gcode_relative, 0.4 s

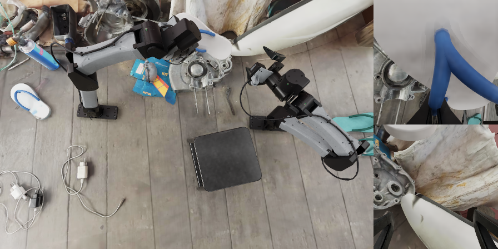R 204 -282 240, 84 51 -19, 42 -39 82, 97. L 219 -21 284, 60 -39 -70, 32 -69 65, 5. Camera -204 -29 890, 19 1 -98, 7 -100 0

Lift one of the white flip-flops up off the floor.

T1 G91 G1 X-12.5 Y20.7 Z5.6 A0.0 B-2.9 C5.5 S98.0
T2 G91 G1 X-6.0 Y-19.3 Z-9.8 A0.1 B-1.8 C-0.3 S0.0
